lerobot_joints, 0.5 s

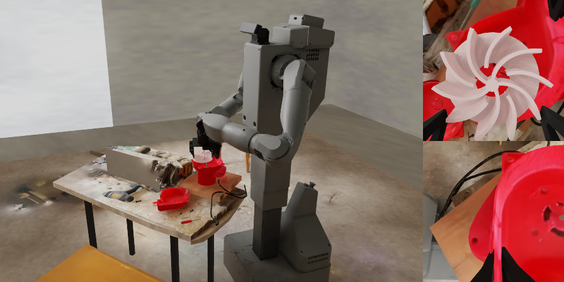R joints 13 -48 28 127 7 -29 56, 283 -79 162, 0 67 -75, 100 1 1, 7. L joints 41 42 -67 -117 -14 48 75, 396 10 221, -9 -31 -95, -96 28 0, 88. Camera 967 1697 949, -32 -88 -34, -94 34 0
{"right_j1.pos": 12.6, "right_j2.pos": -47.8, "right_j3.pos": 27.8, "right_j4.pos": 126.6, "right_j5.pos": 6.7, "right_j6.pos": -28.7, "right_j7.pos": 56.2, "right_grip.pos": 8, "left_j1.pos": 41.2, "left_j2.pos": 42.1, "left_j3.pos": -66.6, "left_j4.pos": -116.6, "left_j5.pos": -13.6, "left_j6.pos": 47.7, "left_j7.pos": 75.4, "left_grip.pos": 98}

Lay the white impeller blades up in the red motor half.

{"right_j1.pos": 12.6, "right_j2.pos": -47.8, "right_j3.pos": 27.8, "right_j4.pos": 126.6, "right_j5.pos": 6.7, "right_j6.pos": -28.7, "right_j7.pos": 56.2, "right_grip.pos": 0, "left_j1.pos": 38.0, "left_j2.pos": 41.6, "left_j3.pos": -65.2, "left_j4.pos": -119.1, "left_j5.pos": -17.6, "left_j6.pos": 50.9, "left_j7.pos": 76.1, "left_grip.pos": 86}
